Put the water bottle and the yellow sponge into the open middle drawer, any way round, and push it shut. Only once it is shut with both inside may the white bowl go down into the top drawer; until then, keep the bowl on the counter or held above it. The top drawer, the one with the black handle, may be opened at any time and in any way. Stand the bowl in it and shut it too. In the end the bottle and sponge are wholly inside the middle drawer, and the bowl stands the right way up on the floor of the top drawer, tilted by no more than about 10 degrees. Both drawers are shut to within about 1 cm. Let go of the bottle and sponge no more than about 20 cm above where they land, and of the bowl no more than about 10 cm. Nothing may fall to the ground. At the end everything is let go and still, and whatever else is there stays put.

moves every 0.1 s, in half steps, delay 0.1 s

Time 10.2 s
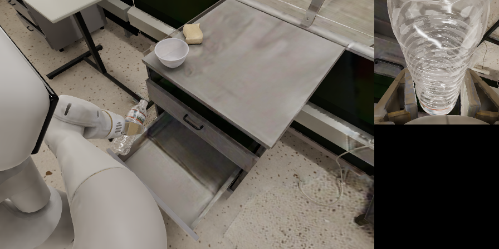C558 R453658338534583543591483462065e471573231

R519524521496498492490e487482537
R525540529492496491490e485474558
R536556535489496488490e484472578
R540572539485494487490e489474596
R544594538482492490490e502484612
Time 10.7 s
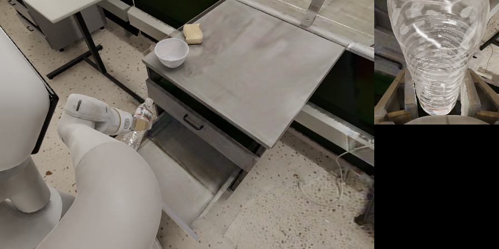C558 R460667347541582541590471468065e470569244

R545614533480490496490e517498619
R543630526480488499490e534514623
R541644519480486504490e552536621
R533660507482486511490e576560612
R526672491483490520490e596582597
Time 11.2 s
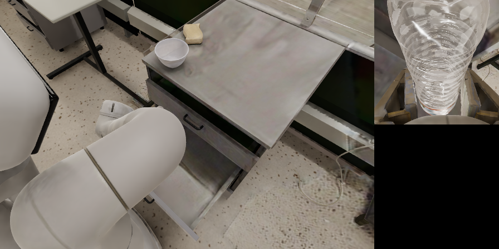C558 R470698355536586536593468485065e479574271

R510670482485490524490e605598581
R497662476491492526490e610612559
R484652473495494530490e609624535
R473638470498496533490e606630511
R466618472503498531490e596630492
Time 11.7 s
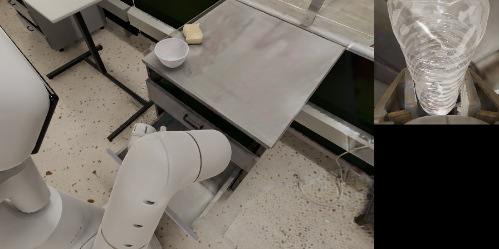C558 R469734352512593535599488496065e502599284

R464598475505500528490e582624480
R464580480506502526490e567612473
R470560485506502524490e551596470
R477542491504504517490e536572473
R487524494504504508490e521546484
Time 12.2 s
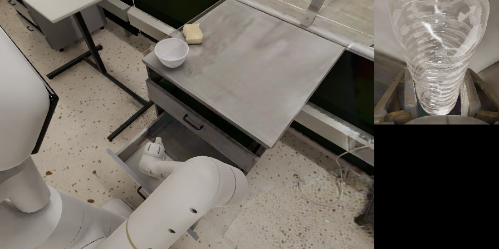C558 R461752349494591540600508497065e518623280

R494510498e508520494
R500504497
hold
hold
hold
R501502498499500502540
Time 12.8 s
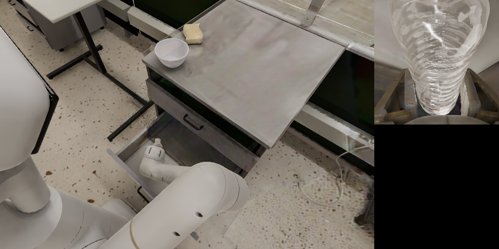C558 R461753348493591541599510496065e520627279

R501502498499500502540
R503500500500500500539
R502500501500500500519
R502500501500500500505
hold
